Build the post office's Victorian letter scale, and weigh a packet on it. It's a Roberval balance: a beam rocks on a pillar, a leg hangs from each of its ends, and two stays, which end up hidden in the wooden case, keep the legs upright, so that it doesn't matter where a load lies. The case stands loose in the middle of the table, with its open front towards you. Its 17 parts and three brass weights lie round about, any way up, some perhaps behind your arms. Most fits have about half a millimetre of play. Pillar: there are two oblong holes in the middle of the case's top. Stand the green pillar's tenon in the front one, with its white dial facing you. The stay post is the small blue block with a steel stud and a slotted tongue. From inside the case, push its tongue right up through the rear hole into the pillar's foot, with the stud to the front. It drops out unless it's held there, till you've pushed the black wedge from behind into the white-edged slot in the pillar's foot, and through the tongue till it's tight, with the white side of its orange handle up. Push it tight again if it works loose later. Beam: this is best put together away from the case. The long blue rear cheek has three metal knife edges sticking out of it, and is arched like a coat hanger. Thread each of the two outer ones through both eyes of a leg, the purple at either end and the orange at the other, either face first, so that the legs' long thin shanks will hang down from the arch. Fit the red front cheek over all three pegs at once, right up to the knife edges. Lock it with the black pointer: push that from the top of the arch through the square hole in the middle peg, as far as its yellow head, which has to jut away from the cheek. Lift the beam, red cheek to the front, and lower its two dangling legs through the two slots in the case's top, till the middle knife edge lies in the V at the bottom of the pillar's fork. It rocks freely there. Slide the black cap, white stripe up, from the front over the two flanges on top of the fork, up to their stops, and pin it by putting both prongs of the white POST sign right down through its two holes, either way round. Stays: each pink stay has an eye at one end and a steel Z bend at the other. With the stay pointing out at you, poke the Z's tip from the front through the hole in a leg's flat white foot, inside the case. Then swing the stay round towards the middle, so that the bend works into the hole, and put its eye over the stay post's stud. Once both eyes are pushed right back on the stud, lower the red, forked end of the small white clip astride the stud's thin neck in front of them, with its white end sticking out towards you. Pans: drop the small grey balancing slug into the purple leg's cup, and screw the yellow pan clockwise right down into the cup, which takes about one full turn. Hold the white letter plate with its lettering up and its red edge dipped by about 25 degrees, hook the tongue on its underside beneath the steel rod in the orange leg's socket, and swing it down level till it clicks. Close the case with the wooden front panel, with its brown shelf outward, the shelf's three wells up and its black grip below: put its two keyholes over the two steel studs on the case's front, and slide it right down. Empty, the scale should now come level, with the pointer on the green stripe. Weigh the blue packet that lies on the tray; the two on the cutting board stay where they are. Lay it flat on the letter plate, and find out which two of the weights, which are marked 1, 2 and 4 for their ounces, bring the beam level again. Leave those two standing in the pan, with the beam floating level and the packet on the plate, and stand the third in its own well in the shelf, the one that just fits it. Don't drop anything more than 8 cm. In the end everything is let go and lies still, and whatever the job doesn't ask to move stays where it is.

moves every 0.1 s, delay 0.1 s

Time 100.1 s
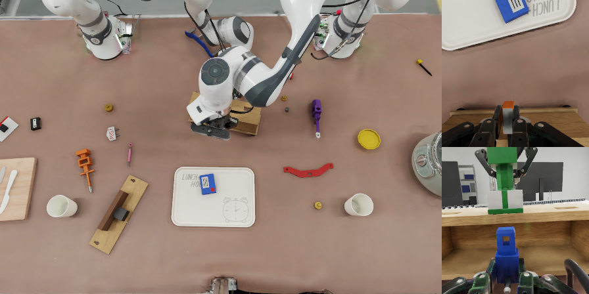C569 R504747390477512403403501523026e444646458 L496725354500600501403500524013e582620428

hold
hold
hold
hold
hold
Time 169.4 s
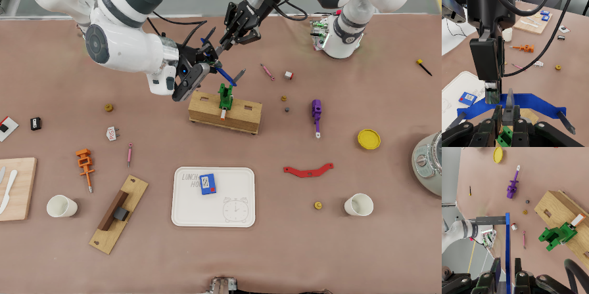C569 R496666377561571536439571465024e385596449 L501656387437569464450499586015e639591468

R487482492499500500530
R482477490499500500518
R478475489499500501507
R471486487498500503500 L501509505502498498490
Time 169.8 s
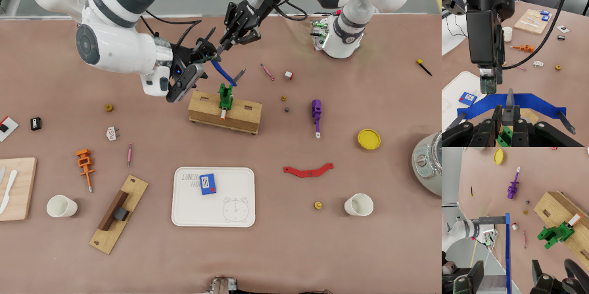C569 R493662375562570536439571465060e384595449 L501656387437569464450499586015e639591468

R465498486497500505500 L500518511504495497490
R455515484496501508500 L500533520507491494490
R447526483495501510500 L500544526509489492490
R438535483494501512500 L499557531512486490490
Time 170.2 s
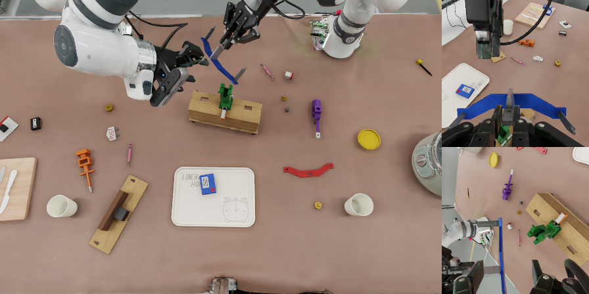C569 R484661370560573534436569466060e382595449 L501660392441573465445496584015e638591470

R432539483494501512500 L498566534513484488490
R430540483494501512500 L497572535514482487490
R430539482493502512500 L495575535515481487490
R431539481492502512500 L494576535515481487490
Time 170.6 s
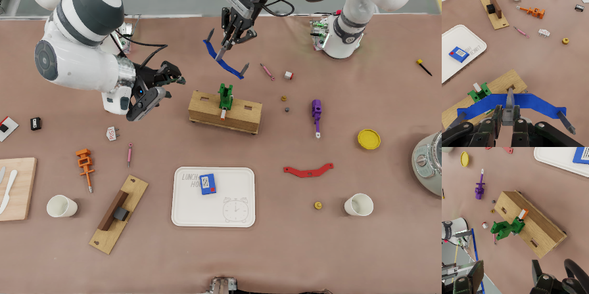C569 R465673363552580531428560466060e379594449 L502678405456584469432492573015e633591472

R432539481492502512500 L493575535515481487490
R432538481492501512500 L492574535515481487490
R432538481493501512500 L489573534515482487490
R432538480493501512500 L488572534515482487490
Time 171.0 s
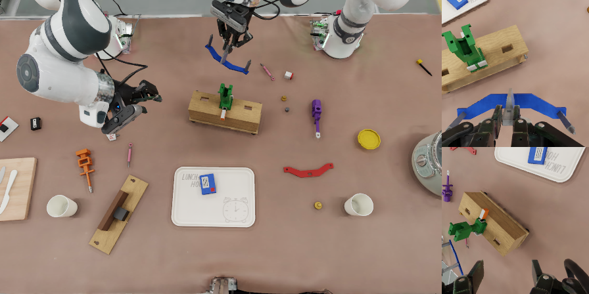C569 R445686357543587526420550466060e377594448 L504701419474594477418491557015e623591468

R432538479493501513500 L487572534515482487490
R432539478493501513500 L487569533514483487490
R433541476493500513500 L486566533514484488490
R434542475493500513500 L487558530512486490490
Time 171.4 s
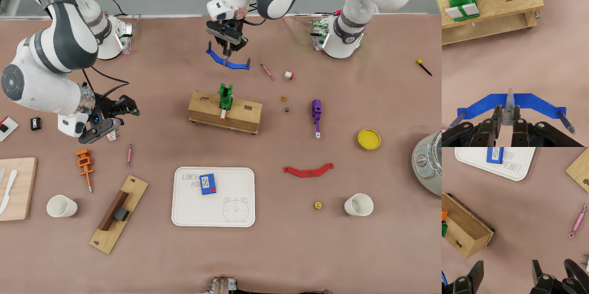C569 R424697352533592521414539467060e375594447 L504720430490599488408495540015e610594461

R434544473493500513500 L488553527511488491490
R434544472493500514500 L490545520508491493490
R433544472494500514500 L491540514506494495490
R434544472494500514500 L492533508504496497490
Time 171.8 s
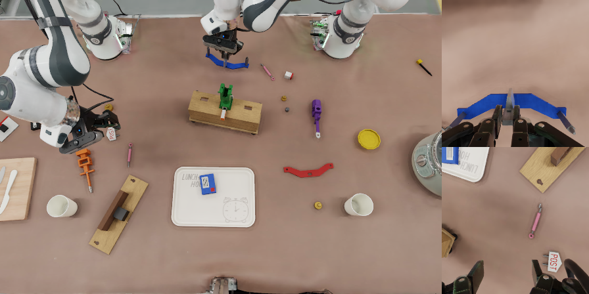C569 R404709345523596515409527468060e375595444 L502734438499600497404499529015e599598454

R434543471494499513500 L493528504502497498490
R437541472494499513500 L493520501
R440538474495499513500 L493514500
R447534476496499512500 L493510499
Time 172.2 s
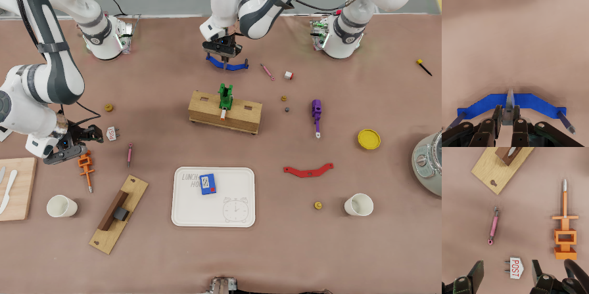C569 R383723338511599510405514471060e376599436 L502741439501600501404501527015e594601451

R453530478496498511500 L493508499
R460524479496498509500 L494507499
R465519480496497508500 L496506499
R473514482497497507500 L498505499
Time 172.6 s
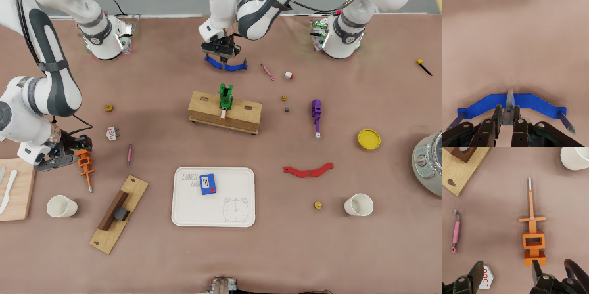C569 R371731335505600508404507473060e376601431 L501742440501600501403501526015e593602451

R478510483497497506500 L500503498
R486505485498496505500 L500501497
R490502487498496505500 L501501497
R493500489498496504500 L501501497
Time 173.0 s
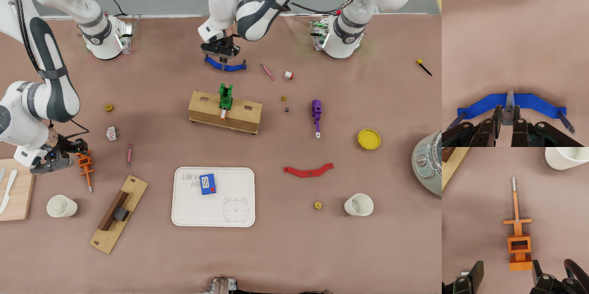C569 R366734333502600507404504473060e377603428 L500742440501600501403501526015e592603451

R494500489498496504500 L501501498
R495500490498496503500 L501501498
R495500490498496503500 L501501498
R495500490499496503500 L501501498
R495500491499496503500 L501501498
R495500491499496503500 L501501498
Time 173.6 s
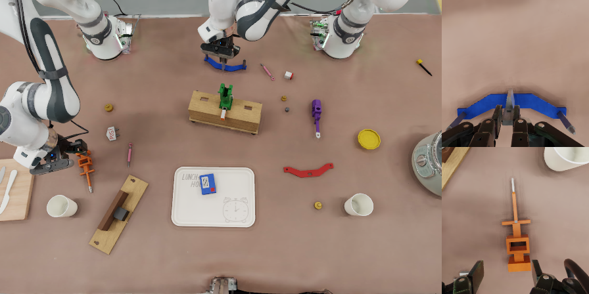C569 R366734333501600507404503473060e377603428 L500742440501600500403501526015e592603451

R495500491499496503500
R495500491499497503500
R495500491499497503500
R495500492499497503500
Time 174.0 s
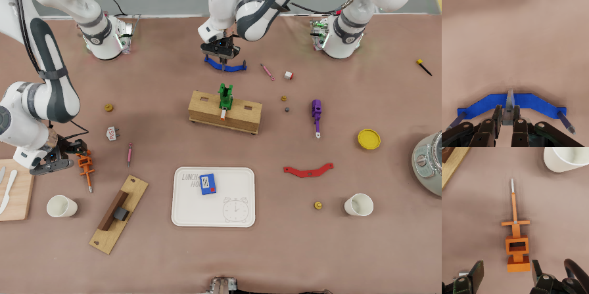C569 R366734333501600506404503472060e377603428 L500743439501600500404501526015e592603451

R496501493499497503500
R496501494499497503500
R497501494499498502500
R497501494499498502500
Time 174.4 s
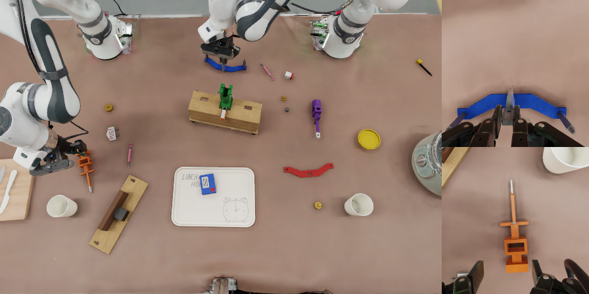C569 R366734332500600506404502472060e377603428 L500743439501600500404501526015e592603451

R497500494499498502500
R497500494499498502500
R497500494499498502500
R497500494499498502500
R497500494499498502500
R498501494
R498501496
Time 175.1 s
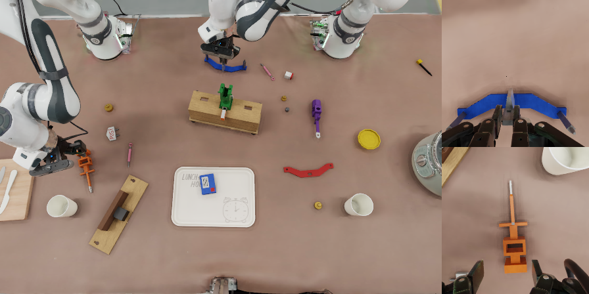C569 R365734331499600506404501471060e377603428 L500743439501600500404501526015e592603451

R499501498
R500501499
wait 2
L501502500
L501504500
L501507500
L500508500
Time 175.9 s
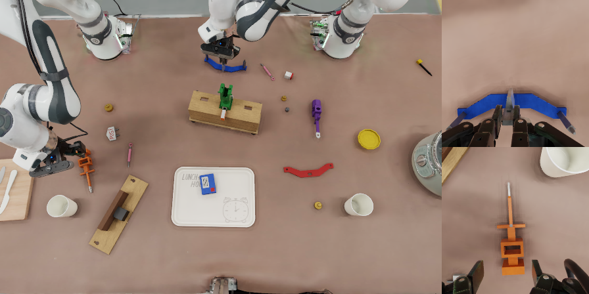C569 R365734331498600506405500470060e377604427 L500743439501600500404501526015e592603450

L500507500
L500505500
L500503500
hold
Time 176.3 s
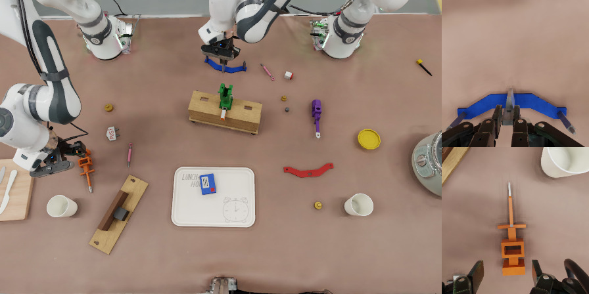C569 R365734331498600506405500470060e377604427 L500745439501600500404501526015e591603450

hold
L500501500500500500514
L500501500500500500514
L500501500500500500514
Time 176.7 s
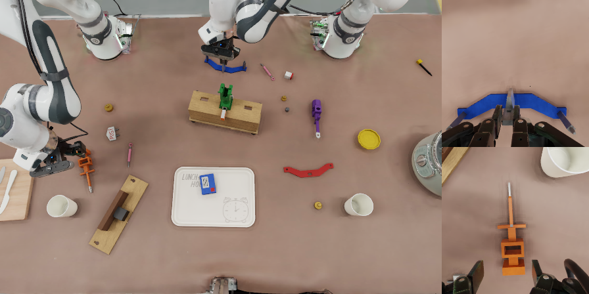C569 R365734331498600506405500470060e377604427 L500745439501600500404501526018e591603450

L500501500500500500507
hold
hold
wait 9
L500494500500500500532
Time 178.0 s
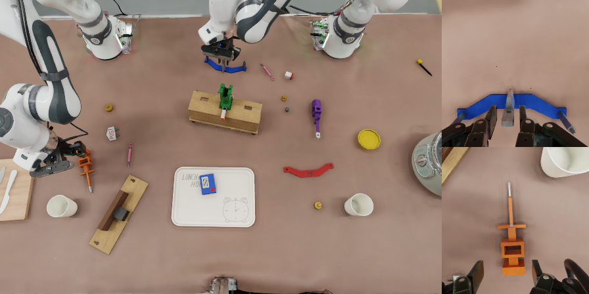C569 R365734331498600506405500470060e377604427 L500745439501600500404501526028e591603450

L500489500500500500532
L500481500500500500531
L500474500500500500519
L504467499500500499506
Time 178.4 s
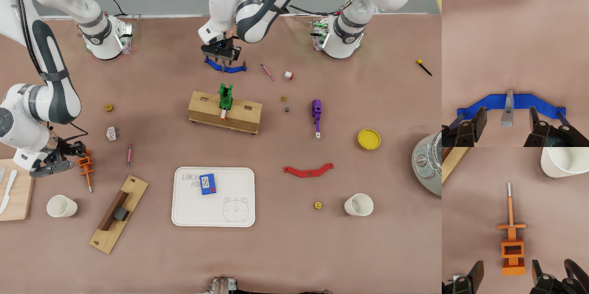C569 R365734331498600506405500470060e377604427 L500744439500600499404501526057e591603450

L509463498
L523467493504500498500
L536474488506499498500
L555482479508499498500
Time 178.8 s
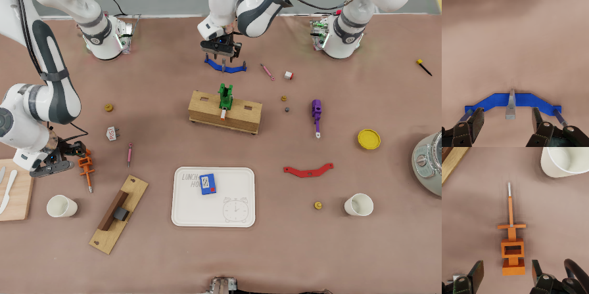C569 R365734331498600506405500470060e377604427 L502736436501600500403501525060e596600452

L570488473509498498500
L580491470510498498500
L584490469510498499500
L585489470510498499500
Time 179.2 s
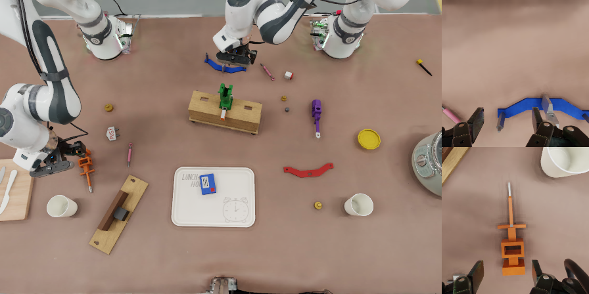C569 R365734331498600506405500470060e377604427 L520736426503600509403501522060e605596453

L583488471510498499500
L581488473510497500500
L578488474510497500500
L576489474511497501500
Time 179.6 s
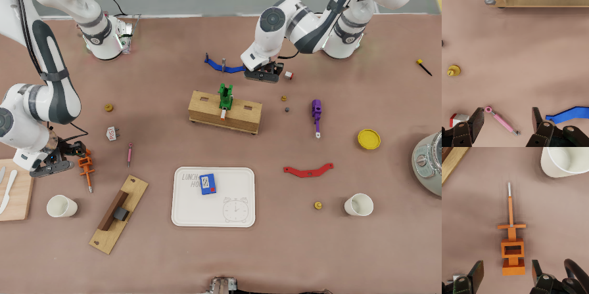C569 R365734331498600506405500470060e377604427 L541736415505599516402502519060e613594455

L575489475511497501500
L573490475511497502500
L571490475511498502500
L567490477511498502500
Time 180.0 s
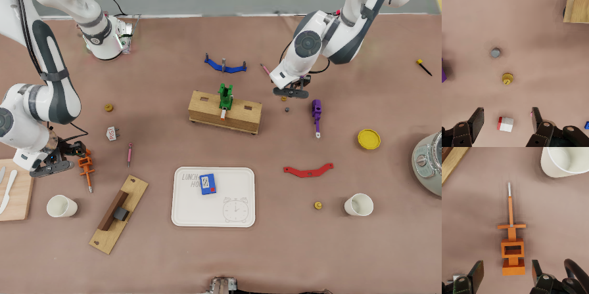C569 R365734331498600506405500470060e377604427 L567735402506596526401502515060e620592454

L564490477510498501500
L556490478509499501500
L549490478508500501500
L539491481507501501500
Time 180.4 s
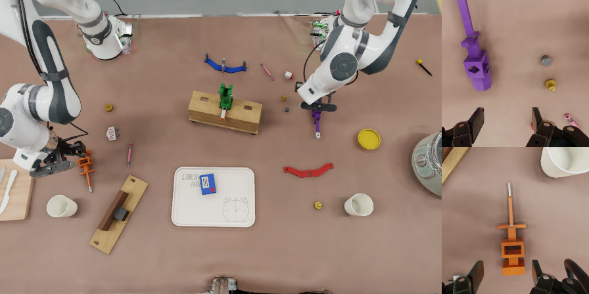C569 R365734331498600506405500470060e377604427 L585735395505594534401501511060e623592452

L532493483506501501500
L523496487506502500500
L518497490506502500500
L510498494505502501500
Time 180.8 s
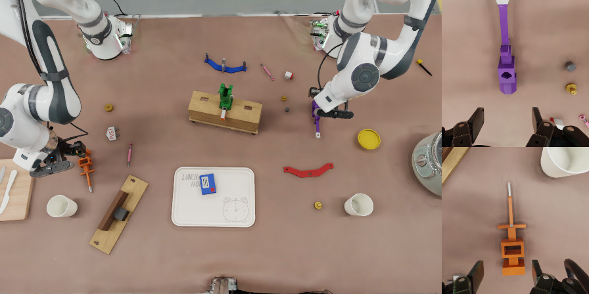C569 R365734331498600506405500470060e377604427 L596733390504593537400501509060e625593450

L505498496504503501500
L502497498503503501500
L501496500503503501500
L500496500503503501500
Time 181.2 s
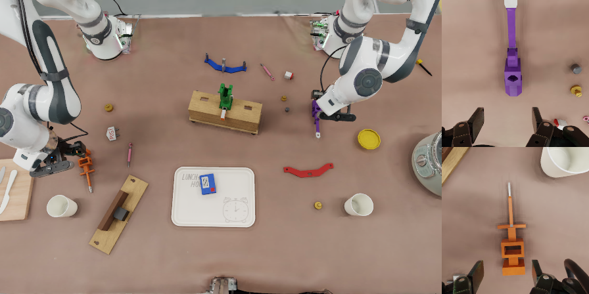C569 R365734331498600506405500470060e377604427 L597734389505592538400501509060e625593448

L500496500503502502500
L500496500503502502500
L500496500503502502500
L500496500503502502500
L500496500503502502500
L500496499502502501500
L499498499
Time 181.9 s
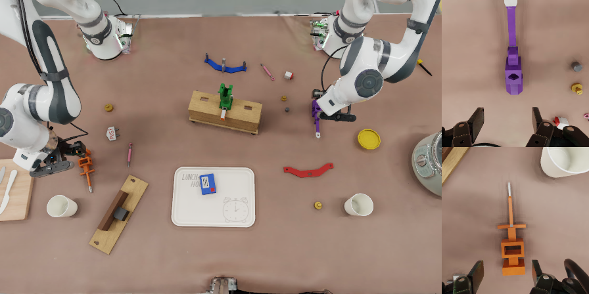C569 R365734331498600506405500470060e377604427 L597733389505592539401501510060e625593448

L498499500
L497500501
L497500501
L497500501
L497500501
L497500502
L497500502
L498500501
L498500501
hold
L498508501
L497516500
L496527500499499501500
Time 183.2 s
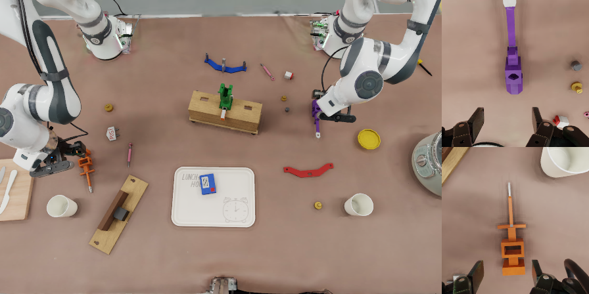C569 R365734331498600506405500470060e377604427 L597733389505591540401501511060e624594447

L495536498
L495538501498498502500
L495537504499497502500
L496532508499498502500
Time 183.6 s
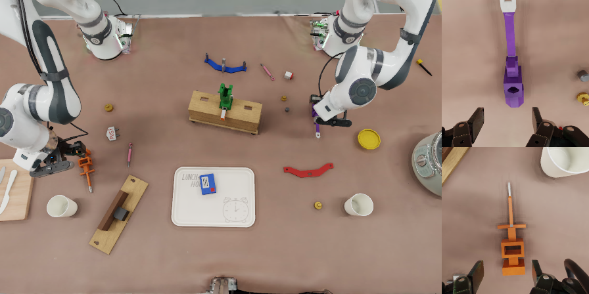C569 R365734331498600506405500470060e377604427 L597742388506591540401501511060e621596441

L497528510
L497522511
L497517510498498502500
L497510508498498502500
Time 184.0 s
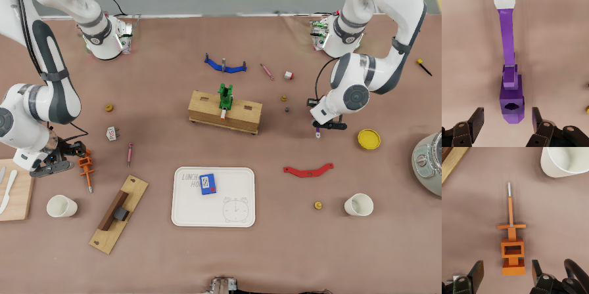C569 R365734331498600506405500470060e377604427 L597750390506591541401501511060e618598436

L496505506498498502500
L496502505498498502500
L496502504498498502500
L496502504498498502500
L496502504498498502500
L497502504498498502500
L497502504498499502500
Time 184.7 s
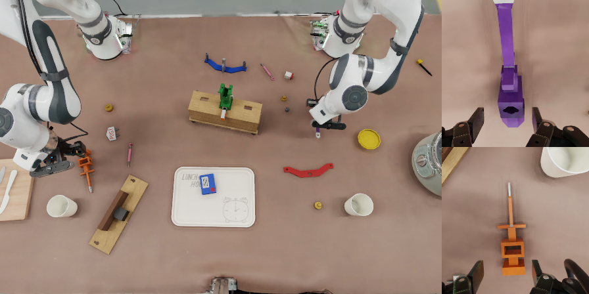C569 R365734331498600506405500470060e377604427 L597752390505591541401501510060e618598435

L498501504
L498500504
L498500504
L498500503
L498500503
L498500503
L498500503
L498500504
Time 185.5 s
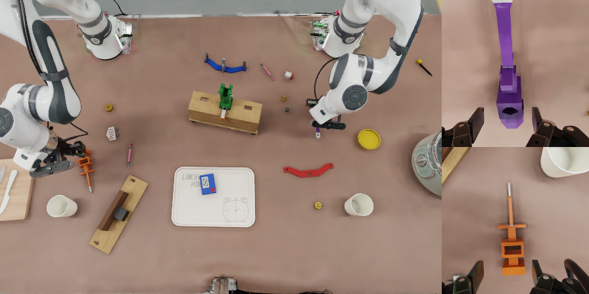C569 R365734331498600506405500470060e377604427 L597752390505591540401500510060e618598435

L498500504
L499499503
L499498502
L499497502
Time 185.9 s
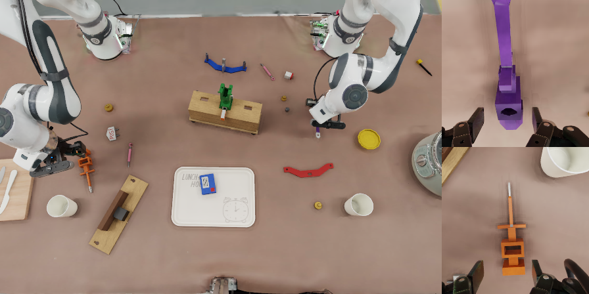C569 R365734331498600506405500470060e377604427 L596753391504592540401500510060e618598435

L499497502
L499499503
L499501504
L499503505499499500500
L499504506
L499503505
L499502504
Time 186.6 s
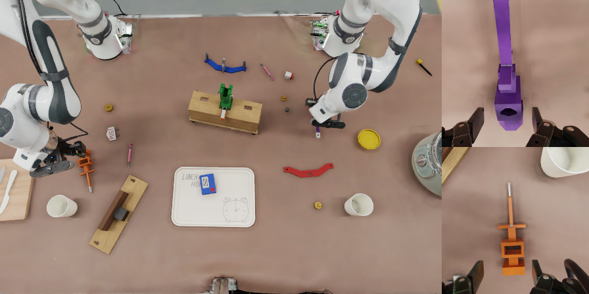C569 R365734331498600506405500470060e377604427 L597753392504592540400500510060e618598435

L499501502
L498500501
L498500501
L498500501
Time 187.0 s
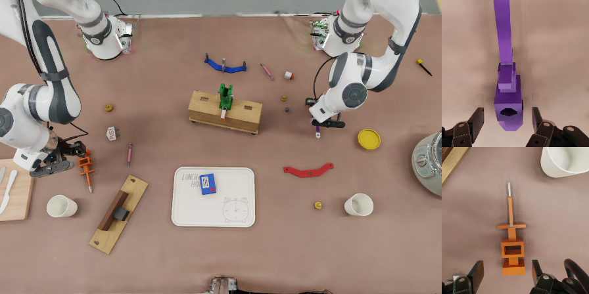C569 R365734331498600506405500470060e377604427 L597754392504592539400500510060e618598435

hold
hold
hold
hold
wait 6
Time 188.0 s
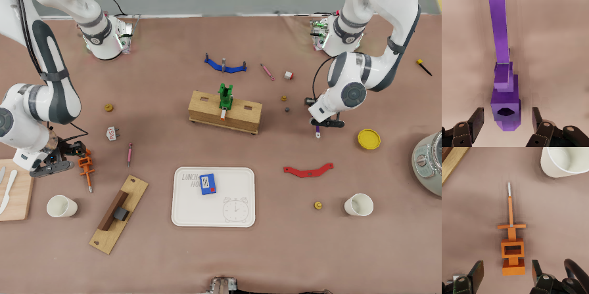C569 R365734331498600506405500470060e377604427 L596754393504592539400500510060e617598435

hold
L501499500501500500460
L501499500501500500460
L501499500501500500460
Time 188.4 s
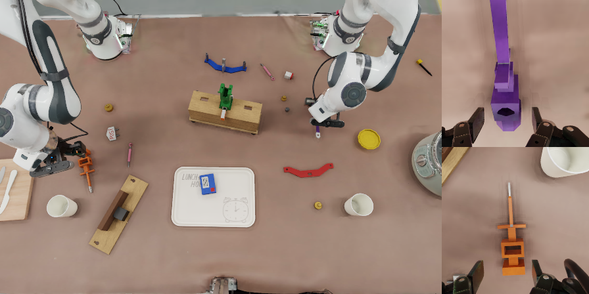C569 R365734331498600506405500470060e377604427 L596754393504592539400500509052e617598435

L501499500501500500460
L501499500501500500468
L501499500501500500468
L501499500501500500468
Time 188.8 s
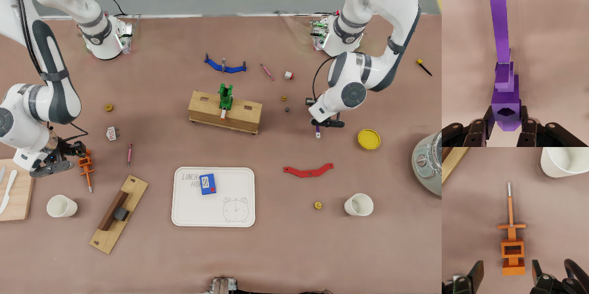C569 R365734331498600506405500470060e377604427 L596754393504592539400500509032e617598435

hold
hold
hold
hold
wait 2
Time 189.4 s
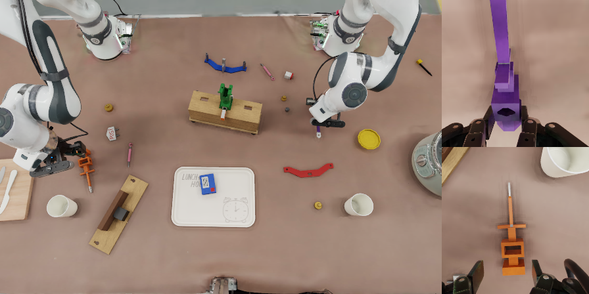C569 R365734331498600506405500470060e377604427 L597754393504592540400500509032e617598435

L499499499
L499500498
L499500498
L499500498
L499500498
L499500498
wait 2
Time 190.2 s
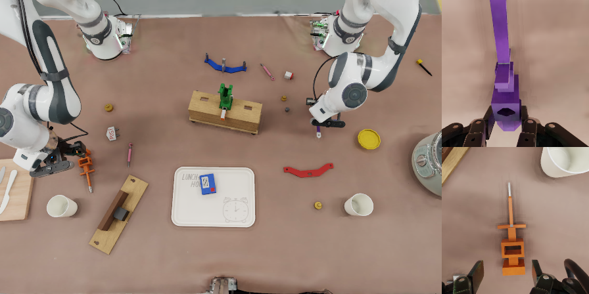C569 R365734331498600506405500470060e377604427 L596754393504592540400500509032e617598435

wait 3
L500495500
L500490500
L499483500
L499477500499501500490
